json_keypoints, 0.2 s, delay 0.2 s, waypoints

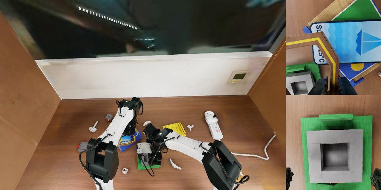R 244 54 71, -4 31 -95, 100 9 -1, 88. L 343 177 160, 3 18 -98, 100 -6 2, 8. Camera -49 68 882, 69 2 -72, 0 -100 -3
{"right": {"points": [248.6, 16.2, 184.6, 190.5, 48.6, 71.2, 297.6, 58.5, 70.1]}, "left": {"points": [339.7, 155.2, 278.2, 357.3, 175.8, 160.5, 329.1, 177.6, 160.0]}}

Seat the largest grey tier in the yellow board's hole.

{"right": {"points": [250.3, 18.7, 177.5, 192.4, 52.5, 64.4, 299.2, 65.6, 64.8]}, "left": {"points": [338.5, 182.9, 279.9, 345.0, 205.1, 161.7, 325.3, 201.4, 161.6]}}
